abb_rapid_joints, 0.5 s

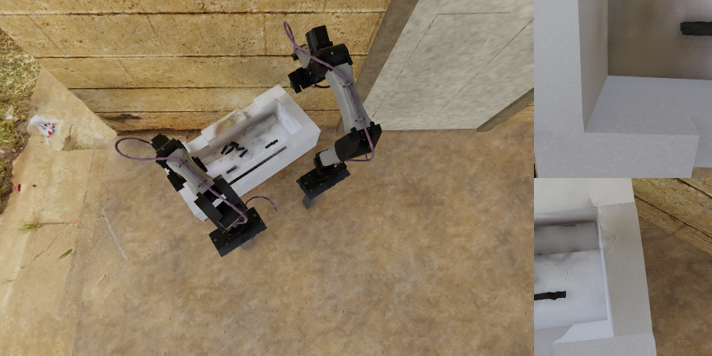R joints -13 74 89 -79 -4 -10, 270 -261 748, 45 -3 -89, -4 -100 1, 87. L joints 12 80 62 -72 0 7, 223 256 590, 0 0 -100, 8 -100 0, 75. Camera -211 201 1585, 27 -17 -95, -54 -84 0
T_ROB_R: MoveAbsJ [-13.4,73.9,88.7,-78.7,-4.5,-10.1], vmax, fine, tool0;
T_ROB_R: g_MoveTo 87.3;
T_ROB_L: MoveAbsJ [11.6,80.4,62.0,-71.6,0.0,6.9], vmax, fine, tool0;
T_ROB_L: g_MoveTo 75.4;

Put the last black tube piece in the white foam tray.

T_ROB_R: g_MoveTo 87.5;
T_ROB_L: MoveAbsJ [29.2,81.3,70.8,-79.8,0.5,26.9], vmax, fine, tool0;
T_ROB_L: g_MoveTo 84.1;
